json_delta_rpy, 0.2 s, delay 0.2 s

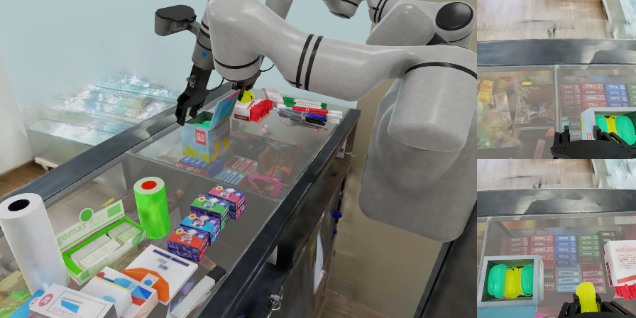R 444 -113 125, 37 -1 -93, -2 -100 1, 24. L 479 85 130, 39 -1 -92, -2 -100 0, 41. Camera 9 683 463, 42 -75 -51, -87 -49 0

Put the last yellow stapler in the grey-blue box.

{"right": {"position": {"x": 8.1, "y": 9.4, "z": -0.3}, "rotation": {"roll": 0.1, "pitch": 0.1, "yaw": -0.2}, "grip": 0.20}, "left": {"position": {"x": -19.9, "y": 21.6, "z": 2.6}, "grip": 0.67}}
